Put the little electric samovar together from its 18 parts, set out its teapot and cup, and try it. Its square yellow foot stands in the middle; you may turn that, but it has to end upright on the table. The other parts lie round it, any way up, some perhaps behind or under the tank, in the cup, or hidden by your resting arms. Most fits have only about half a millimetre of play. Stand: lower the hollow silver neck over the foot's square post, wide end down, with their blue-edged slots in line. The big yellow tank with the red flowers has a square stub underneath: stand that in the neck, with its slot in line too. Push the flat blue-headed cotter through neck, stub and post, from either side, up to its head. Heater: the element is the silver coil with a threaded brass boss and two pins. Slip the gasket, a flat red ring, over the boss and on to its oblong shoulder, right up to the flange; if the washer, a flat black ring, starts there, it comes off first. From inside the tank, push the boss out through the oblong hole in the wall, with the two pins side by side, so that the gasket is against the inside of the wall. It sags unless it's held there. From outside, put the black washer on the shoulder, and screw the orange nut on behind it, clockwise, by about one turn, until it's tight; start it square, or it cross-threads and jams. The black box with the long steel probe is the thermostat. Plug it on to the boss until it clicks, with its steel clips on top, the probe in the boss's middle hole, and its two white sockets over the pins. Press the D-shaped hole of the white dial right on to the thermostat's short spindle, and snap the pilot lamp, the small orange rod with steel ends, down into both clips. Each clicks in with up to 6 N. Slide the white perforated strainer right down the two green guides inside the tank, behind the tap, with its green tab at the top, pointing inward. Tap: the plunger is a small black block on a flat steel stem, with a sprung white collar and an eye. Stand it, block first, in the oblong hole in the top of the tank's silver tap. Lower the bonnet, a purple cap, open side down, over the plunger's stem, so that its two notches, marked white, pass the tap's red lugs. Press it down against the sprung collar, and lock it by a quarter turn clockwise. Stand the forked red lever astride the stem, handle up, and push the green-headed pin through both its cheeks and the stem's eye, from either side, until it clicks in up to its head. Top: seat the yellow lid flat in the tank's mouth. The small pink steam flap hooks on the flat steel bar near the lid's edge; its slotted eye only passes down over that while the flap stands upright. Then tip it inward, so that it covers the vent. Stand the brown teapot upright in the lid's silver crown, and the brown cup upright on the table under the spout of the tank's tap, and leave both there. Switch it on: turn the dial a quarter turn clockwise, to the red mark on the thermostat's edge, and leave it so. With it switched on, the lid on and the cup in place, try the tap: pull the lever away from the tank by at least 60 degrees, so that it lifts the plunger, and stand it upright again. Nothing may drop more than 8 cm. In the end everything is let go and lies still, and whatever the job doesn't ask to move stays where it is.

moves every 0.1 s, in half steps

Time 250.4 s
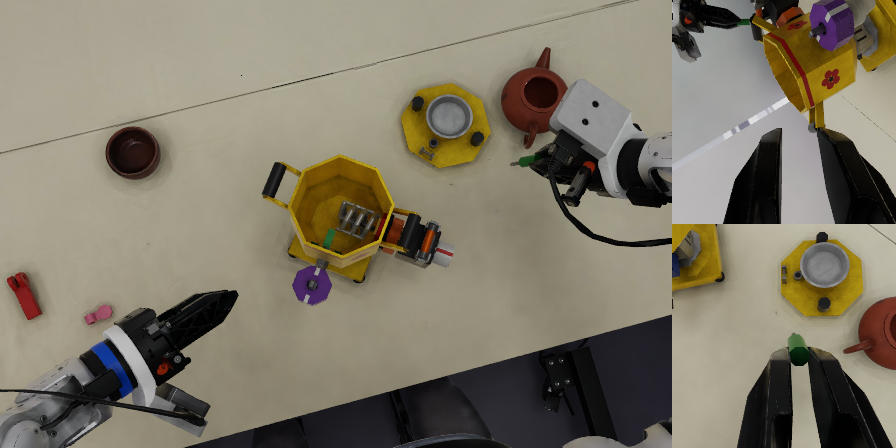C578 R554677305444578528553507584010e590630251 L477665269574532559454588510019e440626205

R528512513508500481490 L441530499483446441500
R526510510508500483490 L434532499481444440500
R524508512508498483490 L435534497481444440505
R524508512508498483490 L433536497481444440505
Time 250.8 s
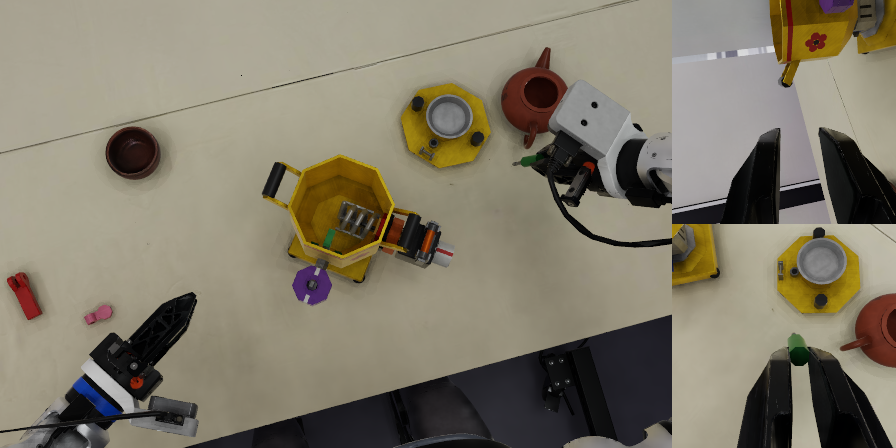C578 R554678305446579529554506584010e590630251 L468670269563517576484598492021e440628205

R523508509507500485490 L431536495480444442500
R515504507504500491490 L430538494478444442500
R509502504503500495490 L432538493478444442500
R506502501 L430540490479444440500
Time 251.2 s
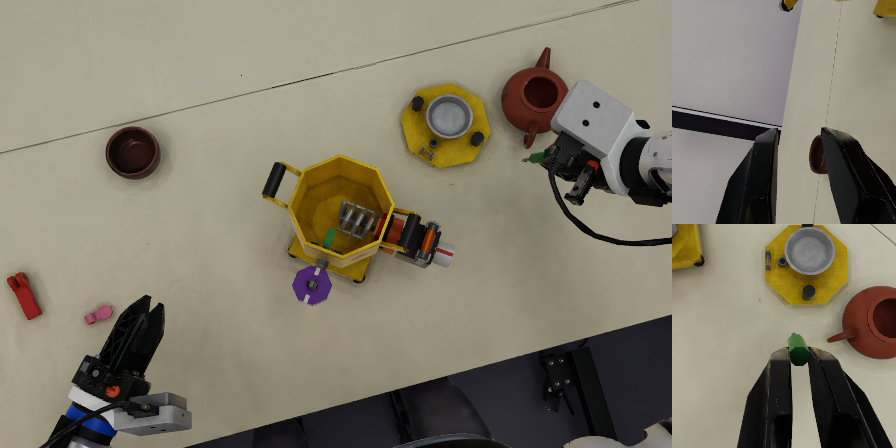C578 R557679306450581531554500584010e590630251 L456677268536508593528594481024e438632207

L430540490479444440500
L429542488477444439500
L429542486476444441500
L432542484476444441500
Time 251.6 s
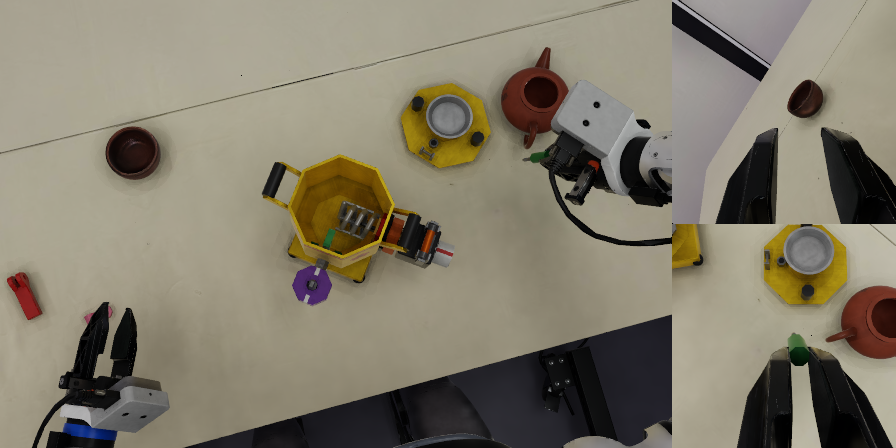C578 R557679307451581531554500584010e590630251 L445683268508512599565575486024e438636208

L432544484477444439500
L432546484477444439500
L432546482477444439500
L433546481479444440500
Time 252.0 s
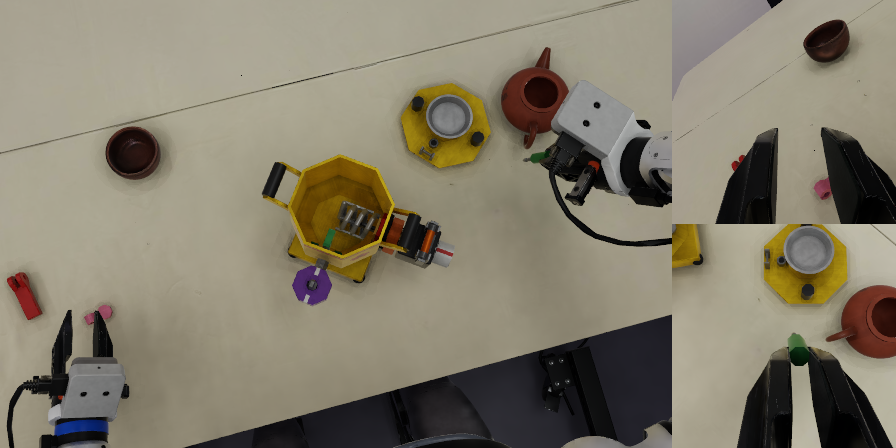C578 R557679306451581531554500584010e590630251 L435689267485523596586550501024e438638208

L433548479479444440500
L435546481479444440500e500494490
L437546479476446441500e502490490
L438542482478446444500
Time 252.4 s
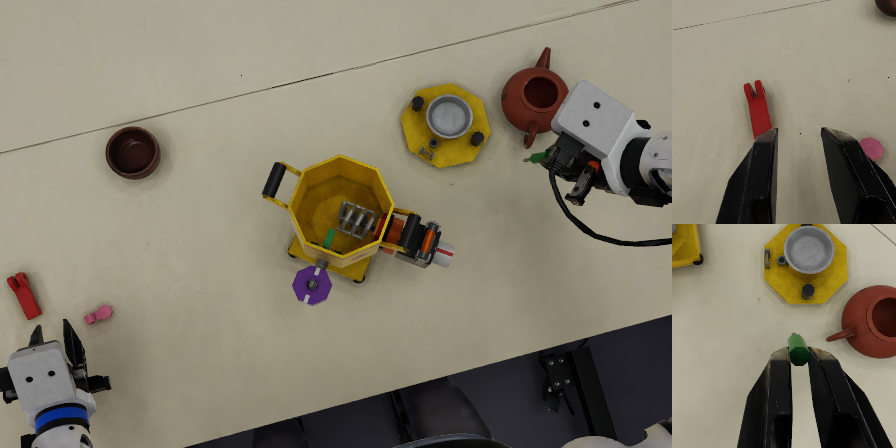C578 R557679306451581531553500584010e590630251 L424697264467544584594519527024e438638208

L453530489484458455500
L467528484488468464500
L481518485492482482500
L487508487495490493500
